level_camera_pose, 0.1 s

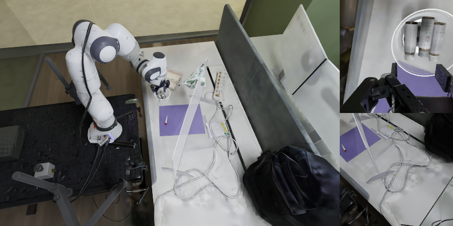R -69 1062 836, -2 100 -1, 91 2 40, 59. Camera 1185, 0 85 53, 100 0 0
R483765459498600499591502540059

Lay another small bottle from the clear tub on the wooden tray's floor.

R485766461500600500592500539058
